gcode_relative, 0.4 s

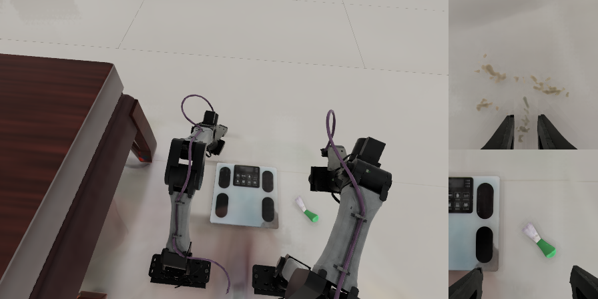R 254 -243 279, 44 4 -90, 4 -100 -3, 63. L 499 113 14, 33 -13 -93, -37 -93 0, 17. Camera -85 36 931, 54 3 -84, 9 -100 2

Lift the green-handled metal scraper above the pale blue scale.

T1 G91 G1 X-26.8 Y-45.6 Z-101.3 A0.5 B-0.1 C17.6 S61.6
T2 G91 G1 X-7.9 Y2.3 Z69.2 A-1.2 B-1.8 C7.9 S56.1
